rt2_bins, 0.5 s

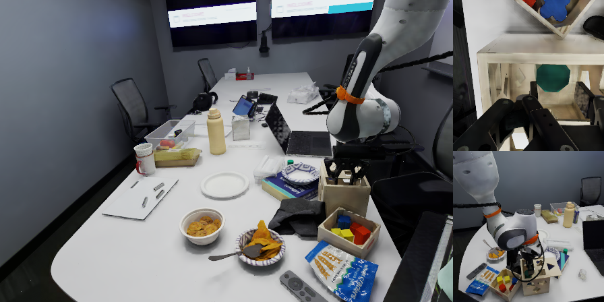R 361 -238 120, 1 0 -100, 84 54 1, 45. Camera 86 544 626, 67 -62 -42, -71 -70 -8

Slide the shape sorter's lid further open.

0 143 105 128 128 128 128 123
